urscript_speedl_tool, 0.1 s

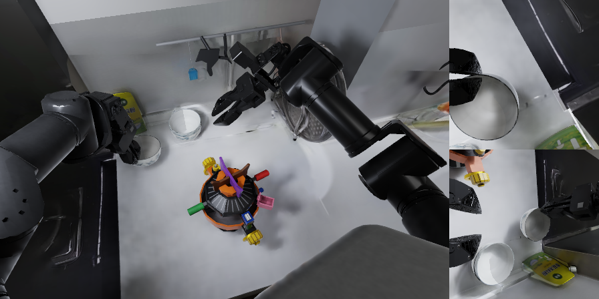R -27 567 500, -71 70 -11, -17 -1 99, 31. L -275 656 407, 1 100 6, 26 -6 96, 2. Camera 766, 0 83 56, 100 0 0

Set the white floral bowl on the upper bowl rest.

speedl(in_tool([0.000, 0.000, 0.000, 0.00, 0.00, 0.00]), a=5) # right
rq_move(168) # right
speedl(in_tool([-0.001, 0.001, -0.004, 0.00, 0.00, 0.00]), a=5) # left
rq_move(255) # left
